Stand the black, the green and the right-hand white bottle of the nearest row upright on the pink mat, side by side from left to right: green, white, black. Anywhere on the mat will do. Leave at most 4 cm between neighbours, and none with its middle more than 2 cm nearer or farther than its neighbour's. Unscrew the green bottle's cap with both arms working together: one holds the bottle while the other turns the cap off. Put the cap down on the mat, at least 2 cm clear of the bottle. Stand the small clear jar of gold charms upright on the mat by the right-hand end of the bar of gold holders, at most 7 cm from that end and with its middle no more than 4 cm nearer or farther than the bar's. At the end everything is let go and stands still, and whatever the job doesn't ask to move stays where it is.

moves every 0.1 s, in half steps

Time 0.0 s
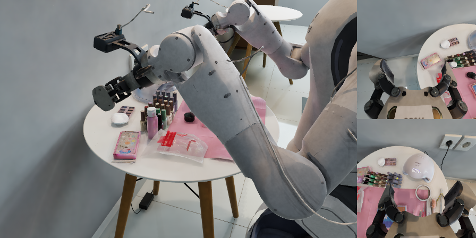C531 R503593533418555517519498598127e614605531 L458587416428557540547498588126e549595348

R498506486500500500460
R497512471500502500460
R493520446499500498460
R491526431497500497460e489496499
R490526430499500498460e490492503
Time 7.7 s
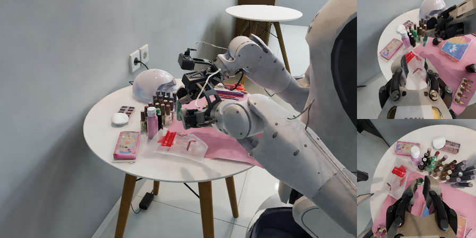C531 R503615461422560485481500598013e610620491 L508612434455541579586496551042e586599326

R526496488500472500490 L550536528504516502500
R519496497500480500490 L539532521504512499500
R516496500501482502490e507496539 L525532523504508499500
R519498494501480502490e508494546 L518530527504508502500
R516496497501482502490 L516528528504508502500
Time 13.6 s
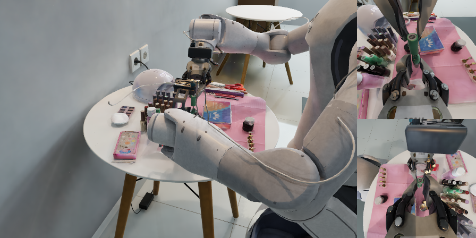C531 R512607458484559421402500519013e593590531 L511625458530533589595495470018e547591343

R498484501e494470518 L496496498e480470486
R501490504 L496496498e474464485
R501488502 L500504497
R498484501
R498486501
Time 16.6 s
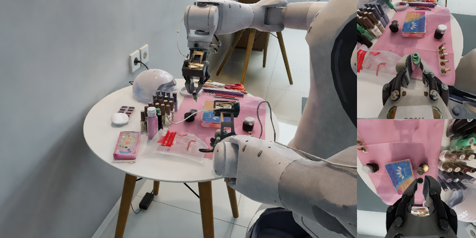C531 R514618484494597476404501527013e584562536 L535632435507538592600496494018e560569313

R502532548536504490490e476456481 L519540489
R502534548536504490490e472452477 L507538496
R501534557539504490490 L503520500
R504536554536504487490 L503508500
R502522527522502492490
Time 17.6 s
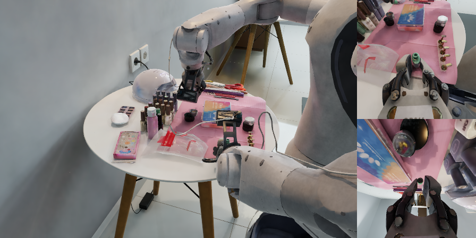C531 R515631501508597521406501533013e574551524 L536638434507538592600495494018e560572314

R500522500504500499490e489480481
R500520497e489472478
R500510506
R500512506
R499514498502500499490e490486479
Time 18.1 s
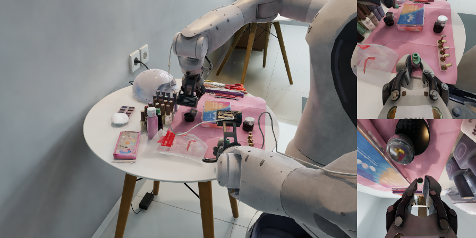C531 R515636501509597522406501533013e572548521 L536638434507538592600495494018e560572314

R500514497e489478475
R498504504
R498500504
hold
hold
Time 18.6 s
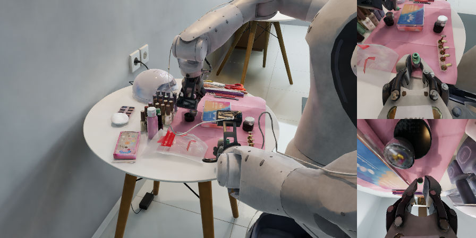C531 R515637502510597523406501533013e571546519 L536638434507538592600495494018e560572314

R499500498500500500530 L500500500500498500524
R499500498500500500530 L500500500500498500524
R500500497500500500523 L502500499500500500519
R500500497500498500506 L500500500500500500505
L500500500
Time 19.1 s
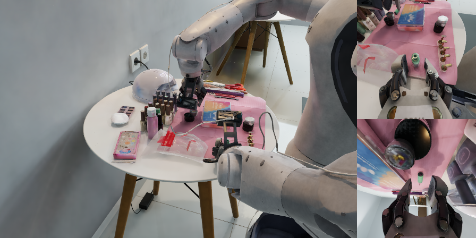C531 R515637501510597523406501533041e571545519 L536638434507538592600495495041e561571314

L499500498
L500498500
R500490500498504501500 L501494492
R500482500497510503500 L500490484
R499468498493520504500 L498480467
R499458496488526505500e510456505 L496470456502498499500
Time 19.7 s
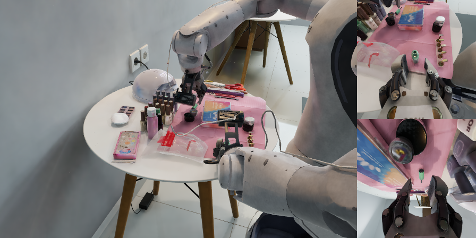C531 R515633500510598518409502542041e572543520 L536635429506538592600495495041e562566311

R496462493488532508500e510454502 L495462451503492500500
R495470497494534508500 L498458452506488500500
R498482489492532507500 L501454455508484501500
R500486487494534505500 L502452456508482501500
R498490483494534505500e503480497 L505452459508480501500
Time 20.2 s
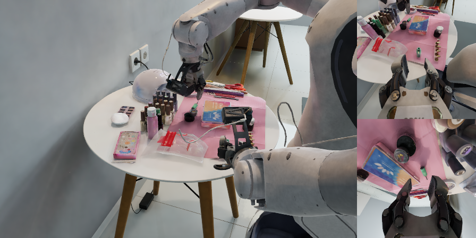C531 R515627497508599507427501568041e574537521 L535623417493531595600496509041e566549305

R499492480494534505500e503478495 L503454458508478501500
R498494486497534505500 L506454458508478501500
R500496484497530505500 L506456461508480501500
R501498492498518504500 L506474476504490499500
R500496487497520505500 L505494490
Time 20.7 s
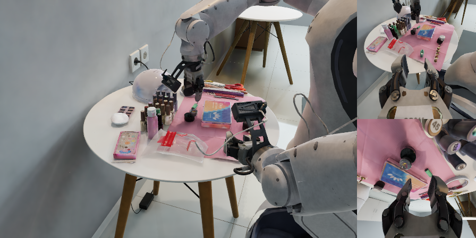C531 R515626493505600503447500585041e575534521 L536614409479525594597496523041e569535305

R497498481495532507500
R497498479495534507500
R500498479497534505500
R500496479497534505500e504492502
R499496477498534507500
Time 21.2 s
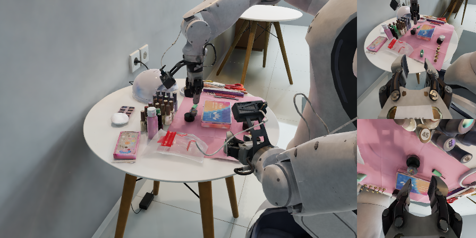C531 R514626487499600499477501597041e576534522 L536614409479525594597496523041e569534305

R499498490501518504500
R501500489498514504500
R498498486498522504500
R501498486498522504500
R500498484498522504500
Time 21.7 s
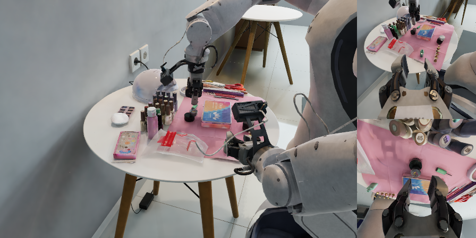C531 R514625484495600500496500600041e576533523 L536614409479525594597496523041e569534305

R503500485498522504500
R500500484498522504500
R502502490498512501500
R502502496
hold
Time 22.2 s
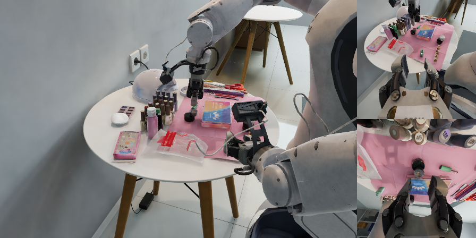C531 R514625482493600500507500600041e576534523 L536614409479525594597496523041e569534305

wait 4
R499506498
R499512498
R497522497
R497526497
R499524498
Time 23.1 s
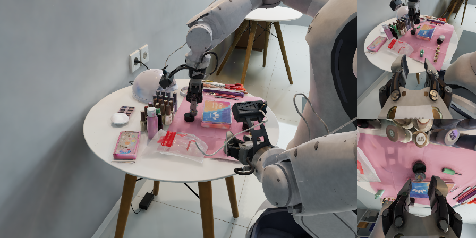C531 R514629481492600499507501600041e575537523 L536614409479525594597496523041e569534305

R500516500
R500514500
R498516501
R500518503
R501516502
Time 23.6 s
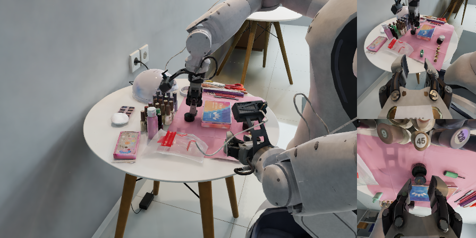C531 R514633481493600499508501600041e574539523 L536614409479525594597496523041e569534305

R500514500
R500510500
R500504500
hold
hold
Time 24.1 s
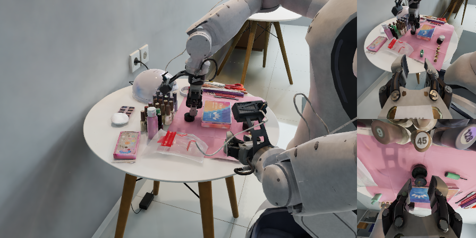C531 R514634481493600499508501600041e574540523 L536614409479525594597496523041e569534305

R500502503500500500460
R500502503500500500460
R500500503500500500472
R500500503500500500472
R500500503500500500472
R501488502
R504476502
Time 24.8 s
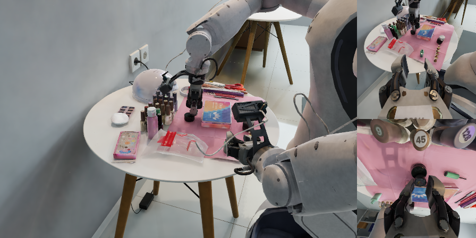C531 R514633482493600500507501600029e575539523 L536614409479525594597496523041e569534305

R522456492501508502490
R541440483500516500490
R555458469498520501490
R559482468500526503490
R552496471497518500490
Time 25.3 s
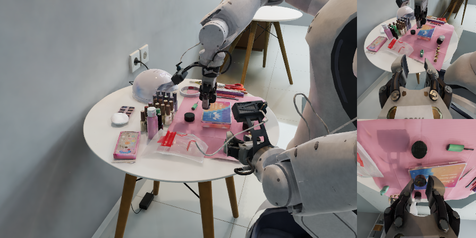C531 R526626477493600501526501597029e579534528 L536614409479525594597496523041e569534305

R552496474497518500490
R557496477501526502490
R549496487506520500490e506438471
R551498485504520499490e507454478
R558498479501526502490
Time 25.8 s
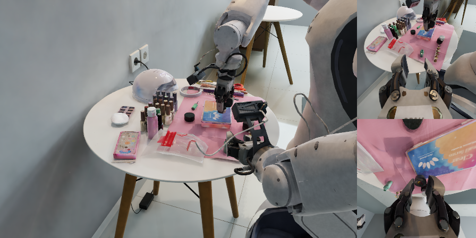C531 R539626471493600502547501588029e581522523 L536614409479525594597496523041e569534305

R548498482501516502490
R550496478500518500490e508458472
R557494472500526500490e510434450
R546496487506518500490
R546498487504518502490
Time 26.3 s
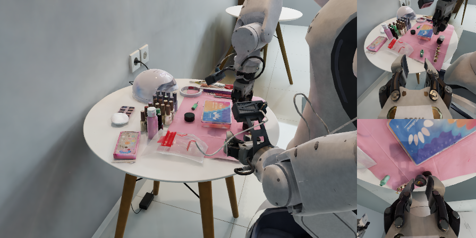C531 R551625465494600504565501576029e583513516 L536614409479525594597496523041e569534305

R559498476501526502490
R551500483502518499490e509462458
R548502482502518499490e507468459
R557506477501526502490
R550506481501516502490
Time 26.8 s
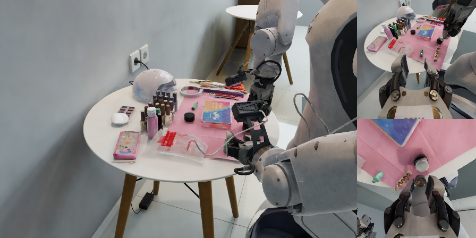C531 R565626459495600505580501560029e584507508 L536614409479525594597496523041e569534305

R528522489502506499490
R512536495
R513542497502502499490
R510534497
R507520496499502498490e485524507
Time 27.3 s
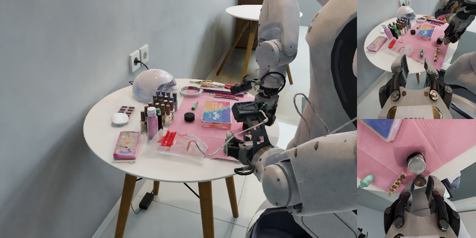C531 R568634458495600506582501558029e579510504 L536614409479525594597496523041e569534305

R504516499e488524513
R502516496
R502516499
R500516500
R502516499
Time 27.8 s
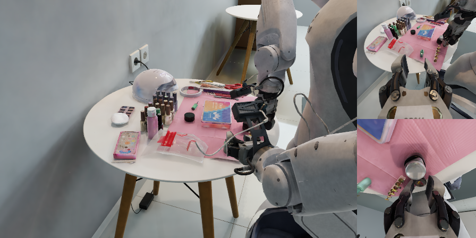C531 R568638458495600505582501557029e577515506 L536614409479525594597496523041e569534305

R503516497
R503512497e489520509
R502506499e493516511
R502502496
R502500496
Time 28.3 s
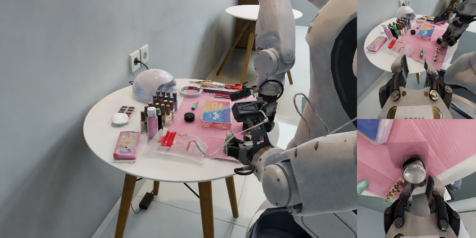C531 R568640458495600506582501557029e576517507 L536614409479525594597496523041e569534305

R502500496
R502500496
R502500496
R502500496
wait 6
R500500497500500500514
R500500497500500500510
R500500497500498500508
hold
hold
hold
R500486500
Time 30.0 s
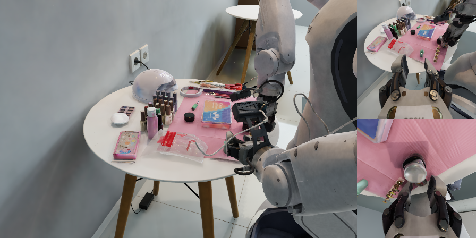C531 R568640458495600506582501557037e576516507 L536614409479525594597496523041e569534305

R500474500
R494444502
R491420505
R458420512509490511500
R432432522517482517500
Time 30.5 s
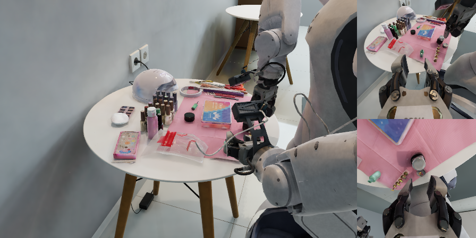C531 R564625460493599510579500562037e583508508 L536614409479525594597496523041e569534305

R422460522518480518500e509486492
R425484523518480518500e494502490
R448498516513484512500
R448498519513486512500
R437496525515482514500
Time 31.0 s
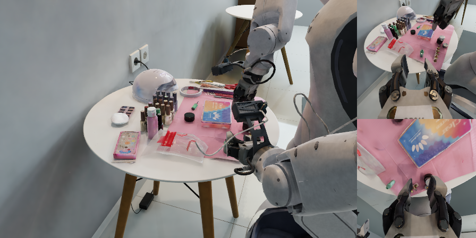C531 R547621465475594521567501575037e583507505 L536614409479525594597496523041e569534305

R447498521512486514500
R449500520512488514500e496496480
R439498524514482517500e496496477
R444494524512486514500
R446496523510486515500
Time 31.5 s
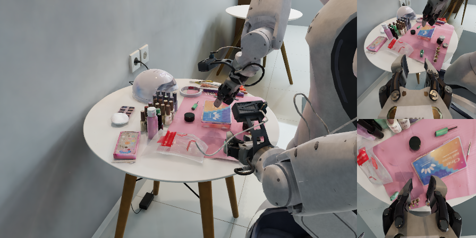C531 R533620470459587526555501584037e582507502 L536614409479525594597496523041e569534305

R437498525513482518500
R450500522510486515500
R450500522509486513500e495500485
R439498524510484518500e494504487
R446496526509488516500
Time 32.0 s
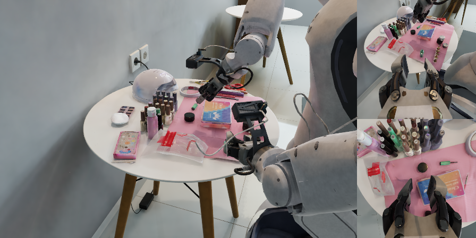C531 R518619475442577526541501591037e580509501 L536614409479525594597496523041e569534305

R449498523509486516500
R446498523509484516500
R451500523507488515500
R475502516504494507500
R479502513504494507500
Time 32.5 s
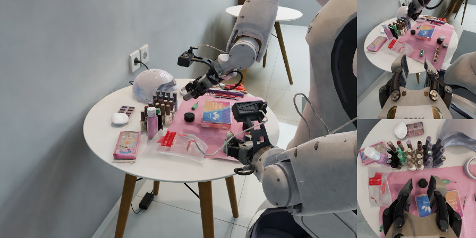C531 R507618478430568522530500595037e578511501 L536614409479525594597496523041e569534305

R472498511503492510500
R475500514502494509500e495512512
R479502513502496506500e496512514
R484502512501496504500
R487500509501496504500
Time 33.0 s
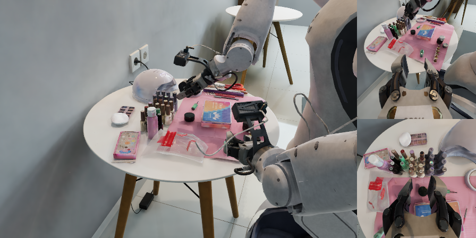C531 R501618480424562519524500597037e577513503 L536614409479525594597496523041e569534305

R488500510501498504500
R487500509501498504500
R485500510501496504500
R491500508
R499502508
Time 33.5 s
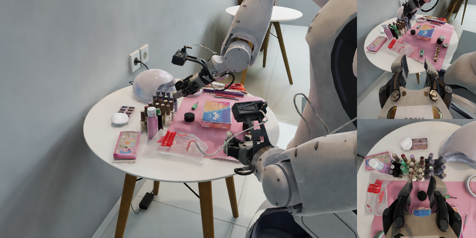C531 R499618481422560517522500598037e576514503 L536614409479525594597496523041e569534305

R501502504
R501502504
hold
hold
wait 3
R496506501500500500485
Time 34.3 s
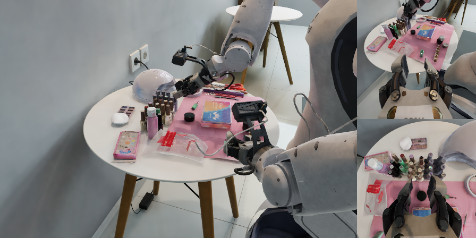C531 R499619482422560517522500598035e576515503 L536614409479525594597496523041e569534305

R493512501500500500485
R489520502500500500491
R487524500
R489522502
R491514502
